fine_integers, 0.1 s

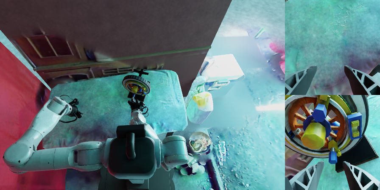R 490 -8 123, 94 5 -35, -23 -68 -70, 37. L 350 380 213, 26 -22 -94, -64 -77 0, 51. Camera -169 -33 1320, 50 -3 -86, -5 -100 0
48954,-792,12343,-20670,8653,-13997,3697,34975,37982,21336,28073,-10132,4909,5079

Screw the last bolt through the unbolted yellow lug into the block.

47796,-915,12633,-20673,8656,-13992,4508,34977,37980,21340,28066,-10134,4915,5175
